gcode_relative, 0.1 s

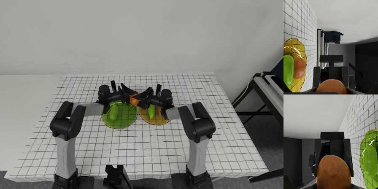R 396 -15 180, 39 92 -1, -2 0 -100, 54. L 430 -21 178, 34 -94 -2, 2 -1 100, 55. Camera -94 -44 810, 65 -2 -76, -3 -100 0

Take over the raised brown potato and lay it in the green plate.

T1 G91 G1 X0.3 Y0.0 Z0.0 A0.0 B0.0 C0.0 S32.2
T2 G91 G1 X0.0 Y0.0 Z0.0 A-0.1 B-0.2 C0.1 S32.0
